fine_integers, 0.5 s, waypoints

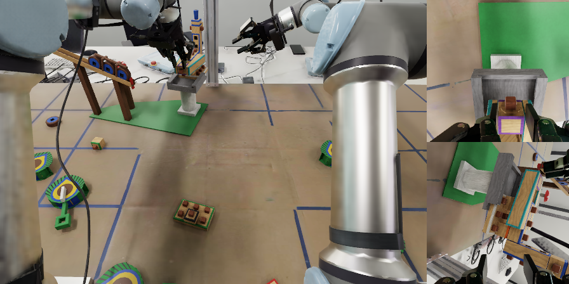R 860 -107 250, 9 87 -49, -17 50 85, 43. L 734 101 233, 28 -8 -96, 27 96 0, 33. Camera -67 -31 587, 74 2 -67, 2 -100 -1
85979,-10669,24979,-1525,25677,14908,4338,73430,10130,23260,3819,28181,-628,3295

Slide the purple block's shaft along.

85968,-10657,24972,-1523,25670,14905,4397,73162,10181,20951,3789,28000,-713,3312
